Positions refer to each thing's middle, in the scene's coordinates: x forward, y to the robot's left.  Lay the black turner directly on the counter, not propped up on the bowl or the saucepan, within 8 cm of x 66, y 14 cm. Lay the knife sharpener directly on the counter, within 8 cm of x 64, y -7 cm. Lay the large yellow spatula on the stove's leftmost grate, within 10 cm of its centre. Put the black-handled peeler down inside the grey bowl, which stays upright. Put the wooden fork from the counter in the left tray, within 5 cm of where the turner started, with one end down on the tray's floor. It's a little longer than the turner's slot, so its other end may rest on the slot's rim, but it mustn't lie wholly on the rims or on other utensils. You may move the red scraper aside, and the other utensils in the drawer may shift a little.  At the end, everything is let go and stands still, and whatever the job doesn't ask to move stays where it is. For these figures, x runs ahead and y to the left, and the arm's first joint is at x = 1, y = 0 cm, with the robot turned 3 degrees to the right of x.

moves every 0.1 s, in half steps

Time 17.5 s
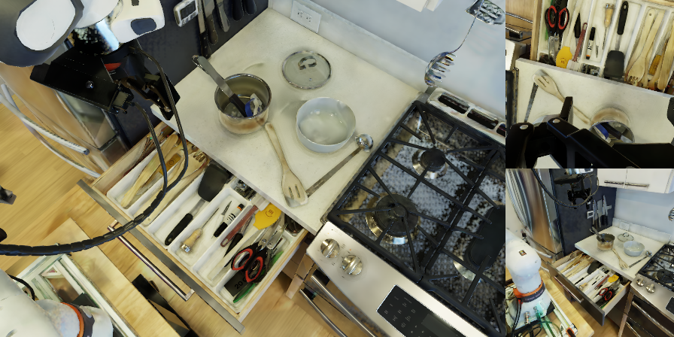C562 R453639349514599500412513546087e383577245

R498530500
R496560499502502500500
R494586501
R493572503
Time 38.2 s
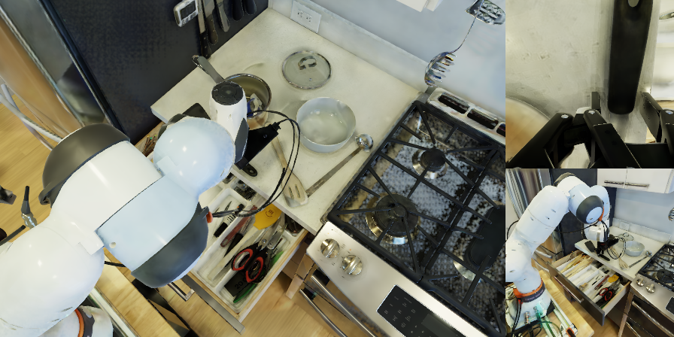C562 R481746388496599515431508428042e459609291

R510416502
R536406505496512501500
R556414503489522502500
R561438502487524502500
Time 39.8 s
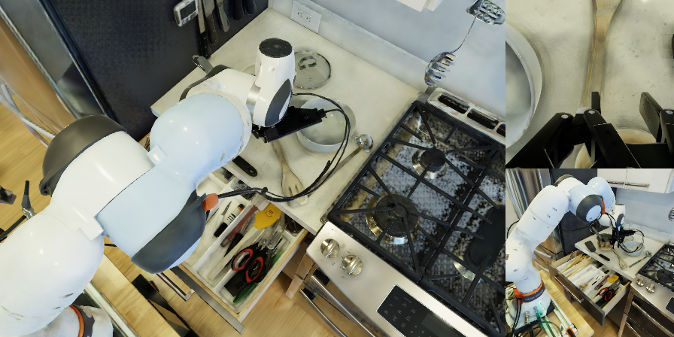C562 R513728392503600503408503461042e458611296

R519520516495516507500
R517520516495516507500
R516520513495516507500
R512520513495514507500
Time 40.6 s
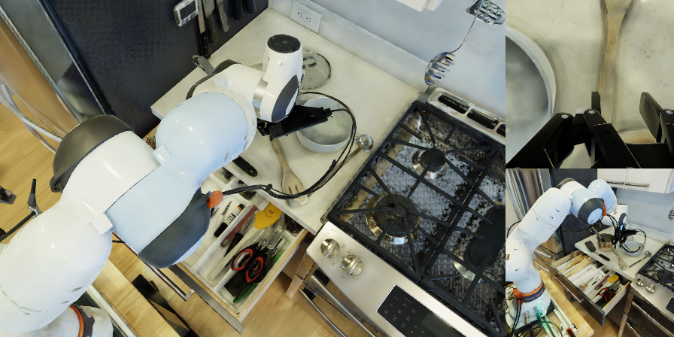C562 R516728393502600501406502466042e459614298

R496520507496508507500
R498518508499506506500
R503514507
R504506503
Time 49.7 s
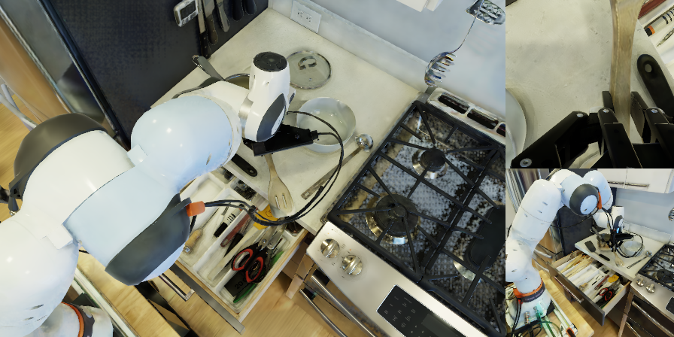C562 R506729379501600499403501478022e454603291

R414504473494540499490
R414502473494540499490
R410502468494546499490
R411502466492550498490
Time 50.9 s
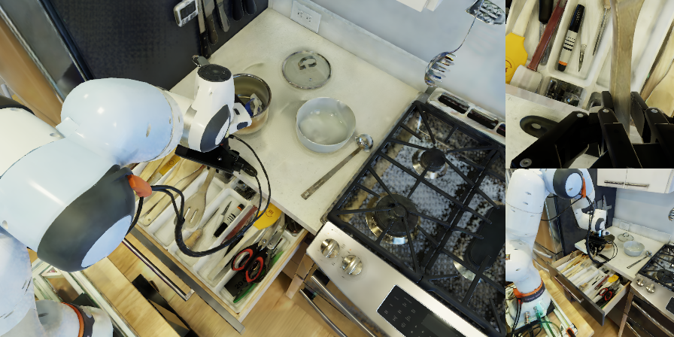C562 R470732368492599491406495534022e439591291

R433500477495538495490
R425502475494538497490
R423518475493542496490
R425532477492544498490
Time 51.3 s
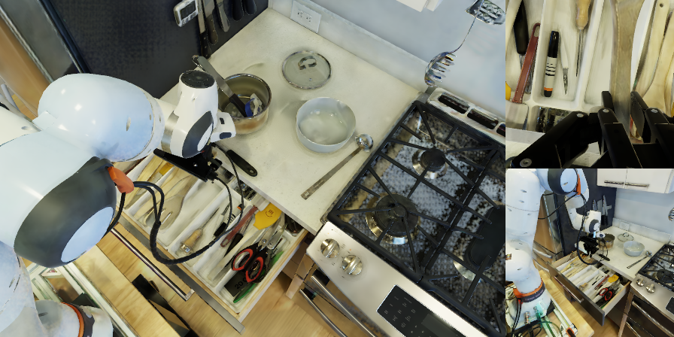C562 R458734364489599489414496551022e435589291

R444532483494538497490
R467552491494526499490
R486570499494516499490
R495590507494510501490
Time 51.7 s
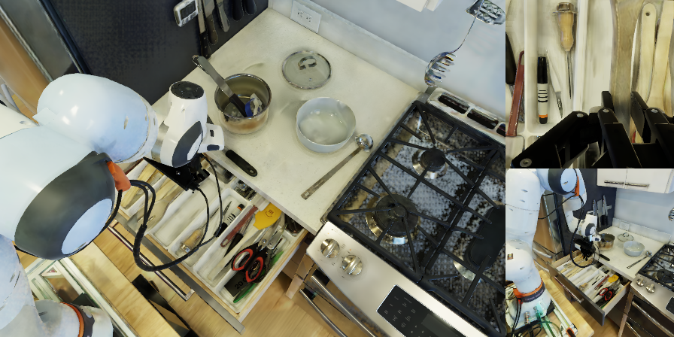C562 R452740360487598487420497560022e435590293

R499580514496506501490
R504590521496504501490
R513596529496504501490
R518608532494502501490
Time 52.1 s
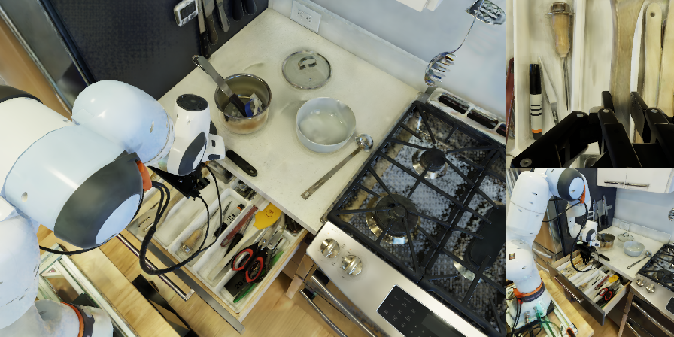C562 R451751360484598486421496561022e441596298

R516588532
R528586546506502489490
R540582557518504479490
R541570553519504477490
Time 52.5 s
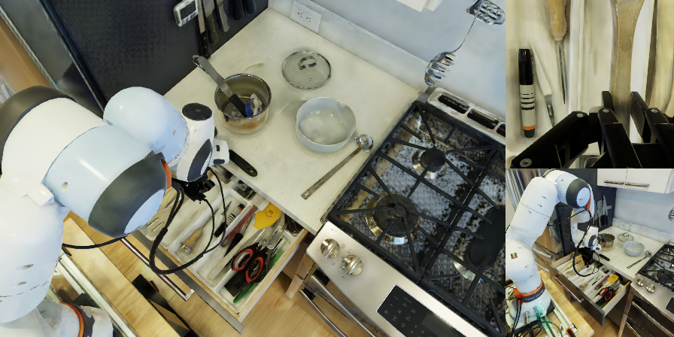C562 R454761364488599491421496561022e445603304

R534568545523502474490
R526564542526502472490
R520556534523502474490
R508552522519502477490
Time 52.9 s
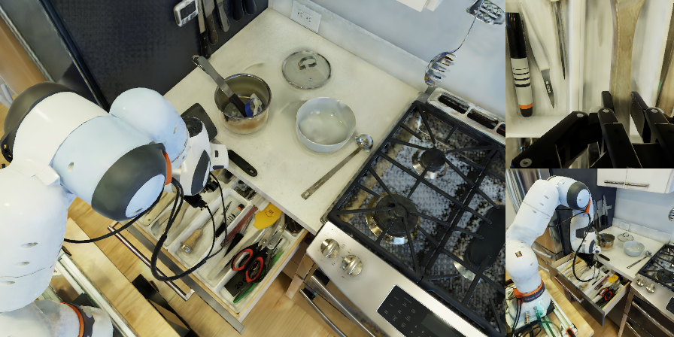C562 R459768369499600503421497562022e444607310

R503546517516502483490
R504542513513500484490
R502538511511500486490
R502534509508500489490
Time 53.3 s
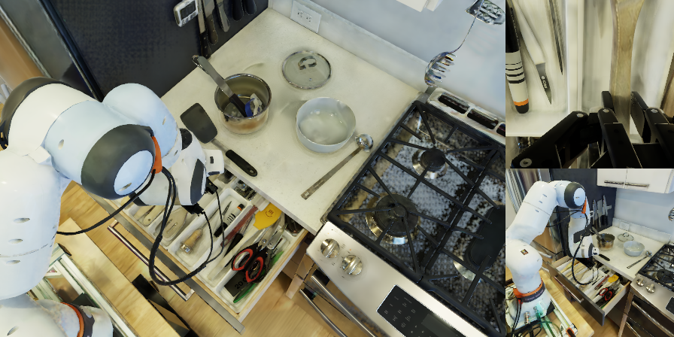C562 R459772371507599511422499562022e437611318

R499534506506500491490
R497534506505500493490
R498534502503500494490
R498532502
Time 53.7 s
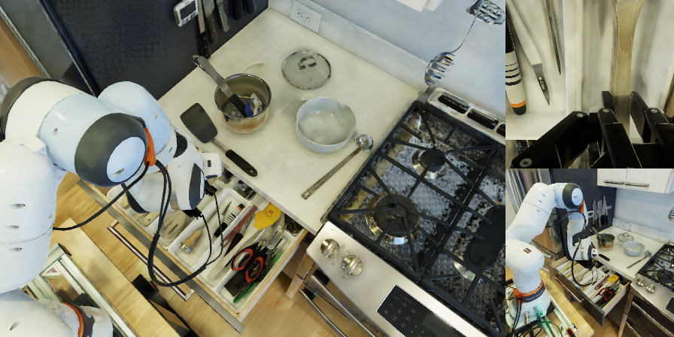C562 R459775371510599514422499562022e434614322

R498526502
R501520504
R501518506
R501516506
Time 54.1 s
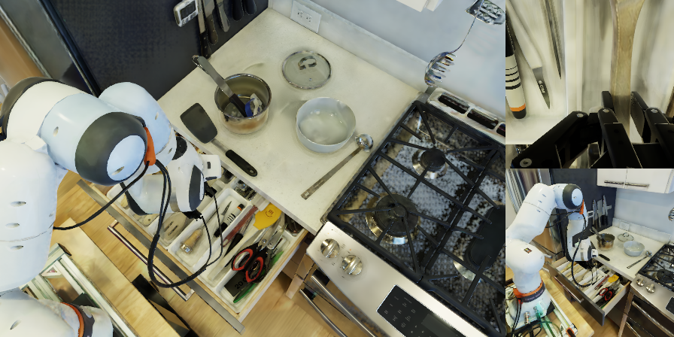C562 R459776370510598514422499562022e433615323

R501516506500500498517
R500516508500500498517
R501514506500498498517
R501510504500498498509
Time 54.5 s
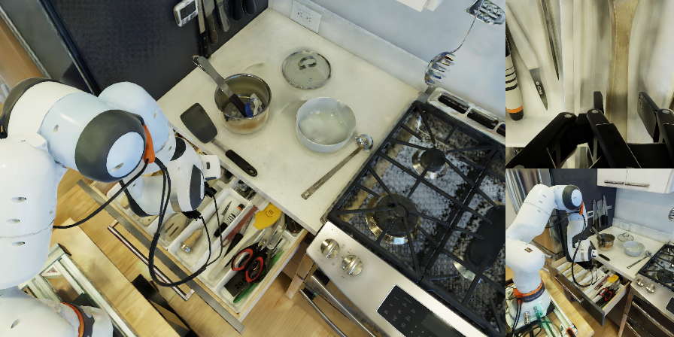C562 R459777371511598514422500562038e432616325

R502506502
hold
hold
R500496498
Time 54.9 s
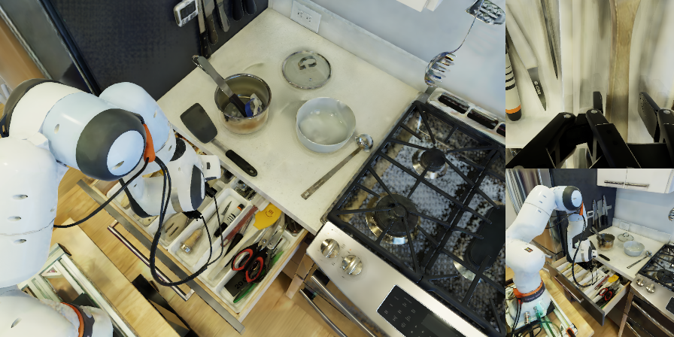C562 R459778371511598514421500562039e432617326

R500496498
R498496498
R498496498
R498496498
R498496498
R498496498
R498496498
R498496498
R498496498
R498496498
R498496498
R498496498
R498496498
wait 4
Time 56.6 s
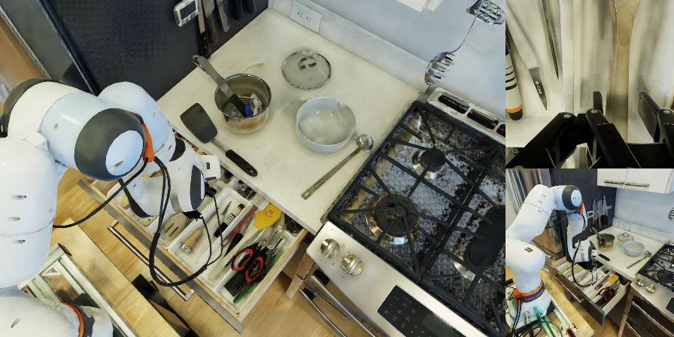C562 R459778371511598514421500562039e432616325

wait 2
R499460496
R496416491
R499406463500502500500
R505410434498504502500
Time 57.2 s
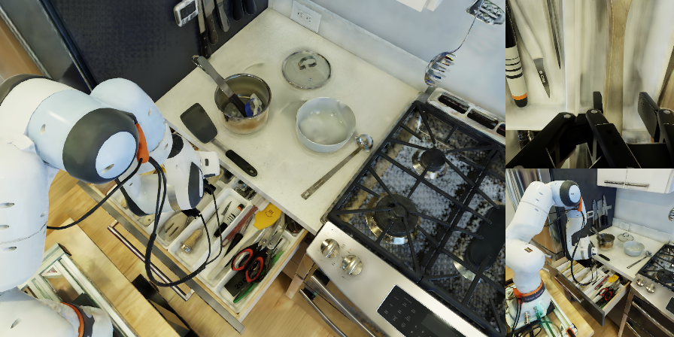C562 R459770371511598516421499562039e431610321

R506430418496504501500
R511460404494504501500
R516480399494504501500
R517494402
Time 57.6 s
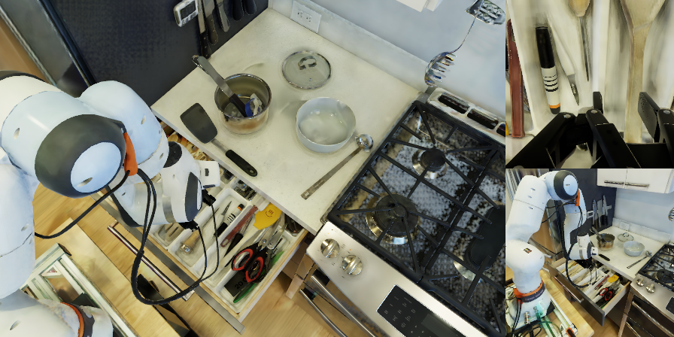C562 R461763357511598514424500565039e431602314

R521500404498502502500
R523502403500502500500
R524500407500502500500
R526500407500502500493
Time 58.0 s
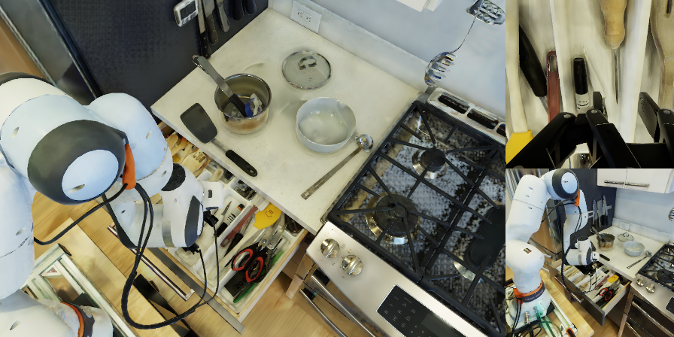C562 R463764343511599513426500567038e433601312

R526502409500502500493
R528502412500502500495
R528504408500502500500
R528506408
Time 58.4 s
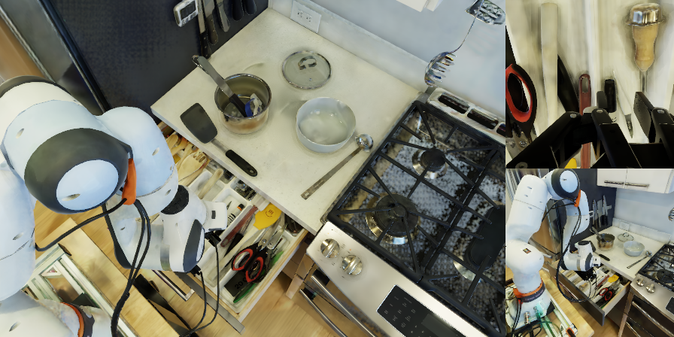C562 R466763329510599512428499569031e436601310

R528508412500502498500
R523510435
R521512445e533512486
R521512453e534512484
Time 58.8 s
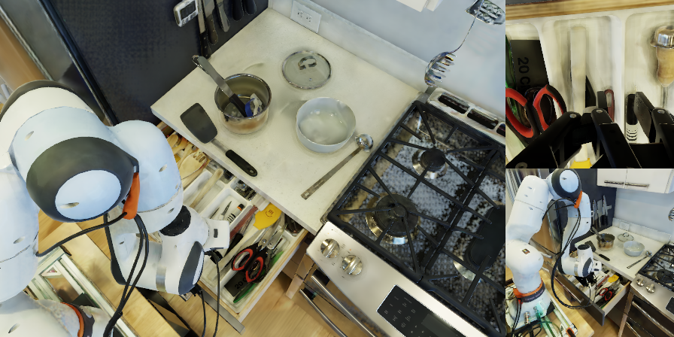C562 R468763319511599512429499571031e439601308

R523512456498498500500
R522510461
R520510471
R516508479500500498500
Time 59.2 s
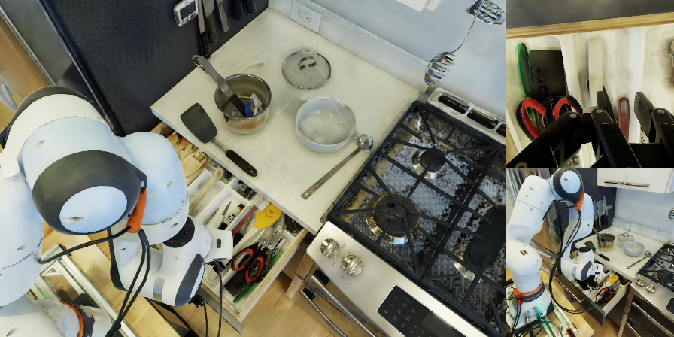C562 R469763313510599511430500571031e442601305

R514508482
R514510480
R517510477
R519510475
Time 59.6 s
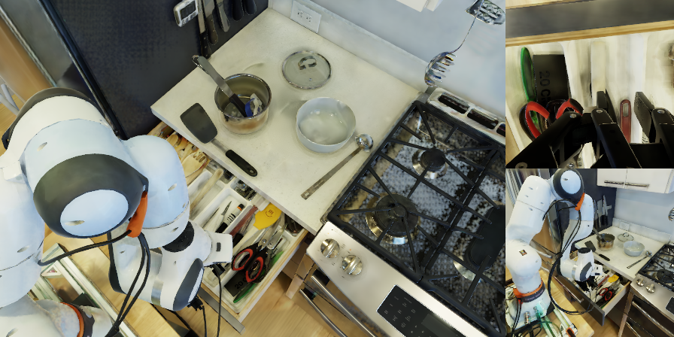C562 R469763311510599511431499572031e443601304

R520510480
R518510483e520512494
R516510489e517510495
R516510491
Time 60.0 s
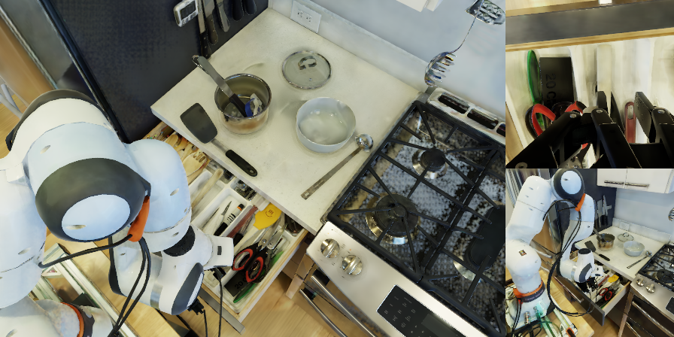C562 R470763309510599511430499572031e444602303

R513510496
R513508498
R511508498
R508508500
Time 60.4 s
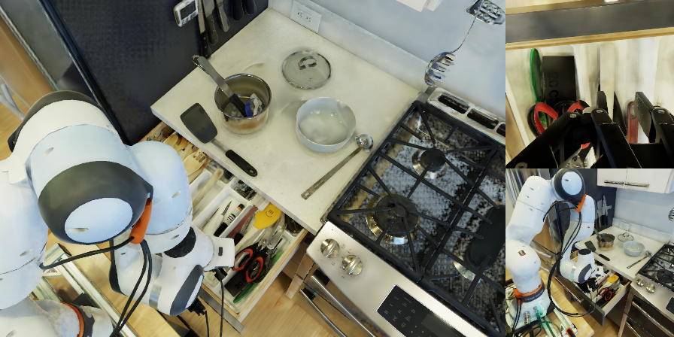C562 R471764309511599511430500571031e445602303

R506508499
R506506501
R506504503
R504502503
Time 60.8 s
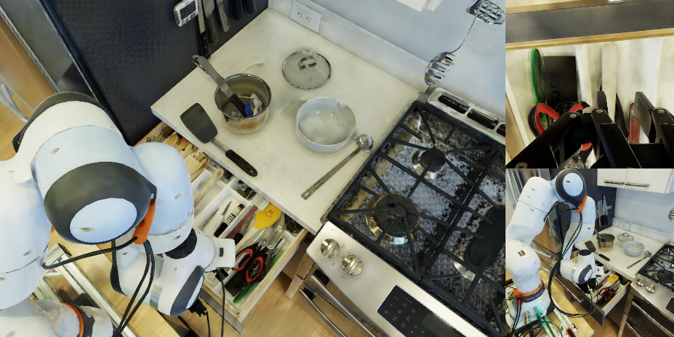C562 R471765309511599511429500571031e446603303

hold
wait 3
R507526507
R513556515
R513556515
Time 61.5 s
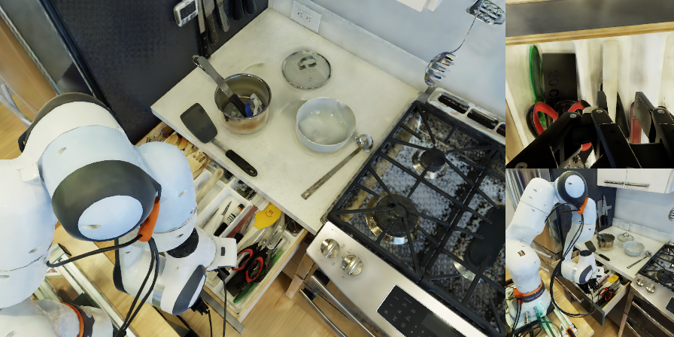C562 R472766309512599511430500571031e446604304

R512572513
R510580510
R510578510e542582527
R510576510e541578518
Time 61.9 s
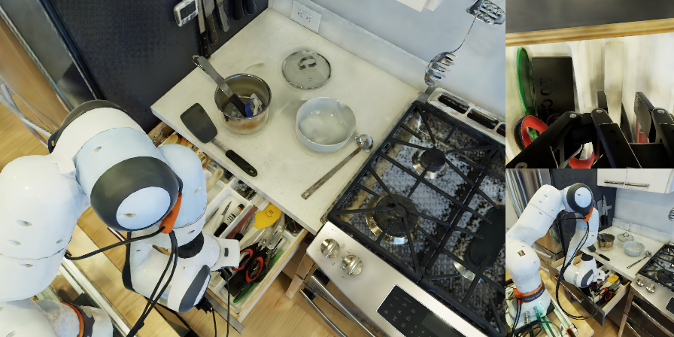C562 R473777311511599511430500571031e451616310

R509560508
R509544504
R510526502
R508514502
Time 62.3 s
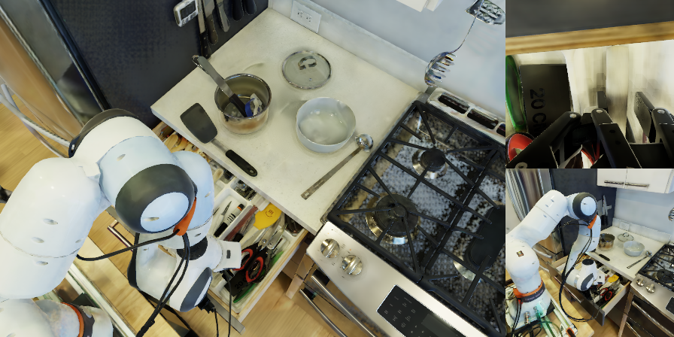C562 R474784312511599511430500571031e454622312

R506504501
hold
hold
hold
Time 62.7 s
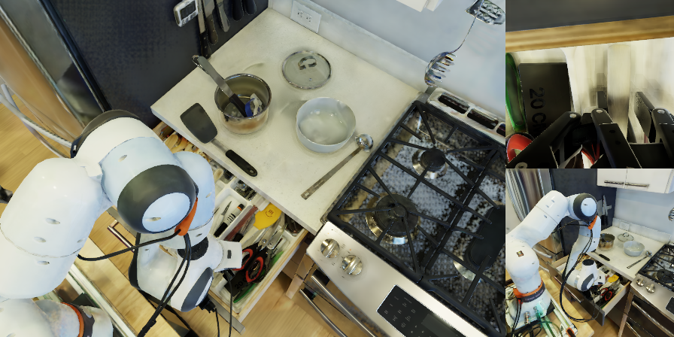C562 R475784312511599511430500571031e455623312

R502500500502498500468
R500500500502498500468
R500500500500498500471
R498500500500500500480
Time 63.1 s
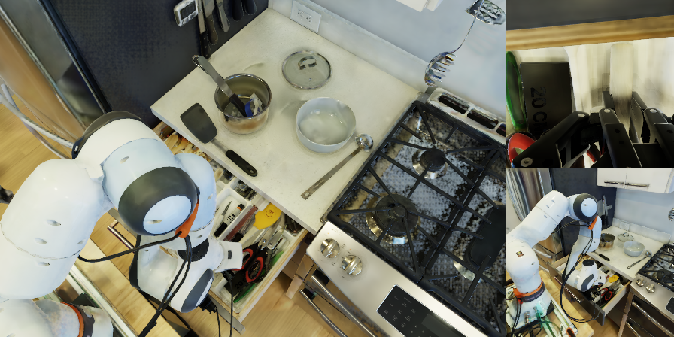C562 R475784312511599512429500571020e455623311

R498500500500500500480
R498500500500500500480
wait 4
R496476497493500507490
R493452496485500513490
R489430492477500522490
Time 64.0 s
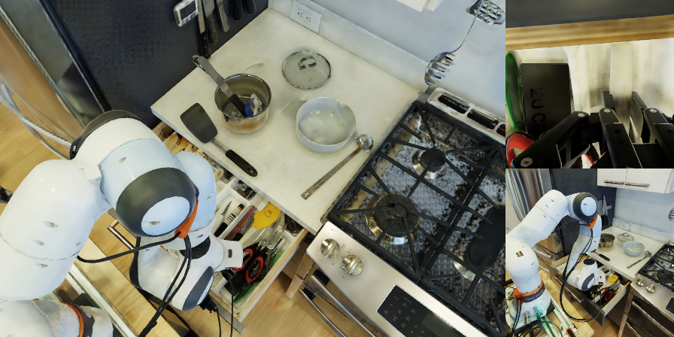C562 R474784312510599510429500570020e455622311

R491406492475502526490
R493388484473502525490
R493380472471504525490
R487376461471502523490
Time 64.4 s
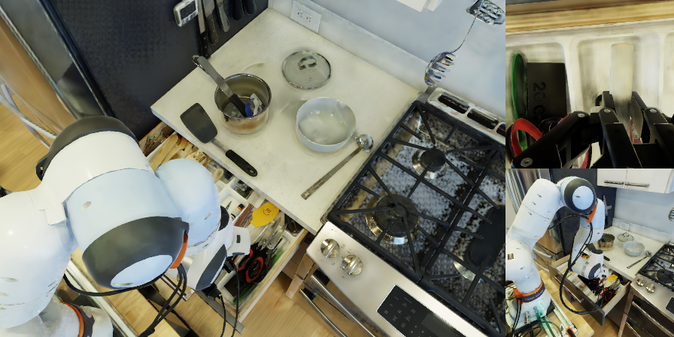C562 R472772312494600496429498571020e455604291

R475378450471500523490
R466374442476500520490
R459368441478498516490
R467350449491498502490
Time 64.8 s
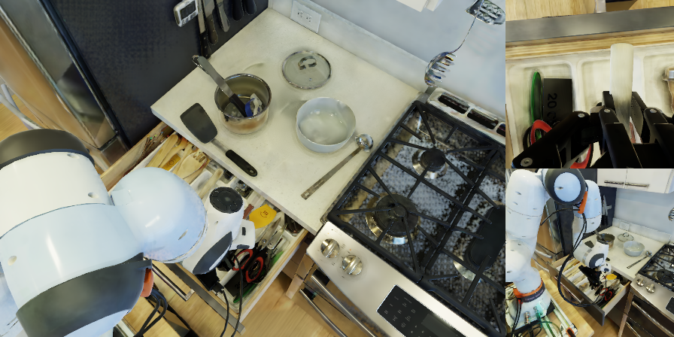C562 R469757309483598488430497571020e446591277

R478330455502498488490
R486364458503498484490
R487356451504498478490
R489348453509498475490
